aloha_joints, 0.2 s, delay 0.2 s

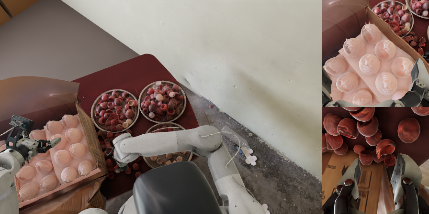R joints -9 -99 -5 -82 165 21 -69, 277 213 64, -2 29 -96, -90 -42 -10, 50. L joints 128 -29 -162 -118 -7 -19 -76, 360 439 342, 75 -30 -58, -39 -92 -2, 126. Camera 43 17 1169, 42 -3 -91, -9 -100 -1
[2.232, -0.514, -2.833, -2.063, -0.128, -0.325, -1.320, 1.00, -0.164, -1.721, -0.089, -1.439, 2.884, 0.371, -1.211, 0.39]

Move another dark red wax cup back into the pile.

[2.232, -0.514, -2.833, -2.063, -0.128, -0.325, -1.320, 1.00, -0.231, -1.707, -0.059, -1.500, 2.828, 0.264, -1.250, 0.40]
